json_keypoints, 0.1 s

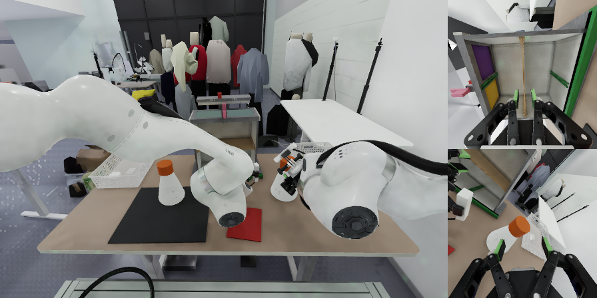R 449 -260 175, 96 -3 -29, 19 -68 71, 81. L 585 -16 150, 100 5 0, 0 0 -100, 28. Camera -102 -43 547, 88 4 -47, 3 -100 -4
{"right": {"points": [334.7, -256.1, 210.2, 439.6, -225.6, 139.3, 459.2, -294.4, 210.6]}, "left": {"points": [465.1, -22.0, 149.8, 585.0, -15.6, 126.3, 584.8, -15.8, 174.2]}}

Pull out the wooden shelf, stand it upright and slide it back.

{"right": {"points": [335.4, -270.8, 209.4, 438.0, -220.7, 146.6, 460.0, -306.6, 195.9]}, "left": {"points": [465.1, -22.4, 149.1, 585.0, -16.1, 125.5, 584.8, -16.2, 173.5]}}
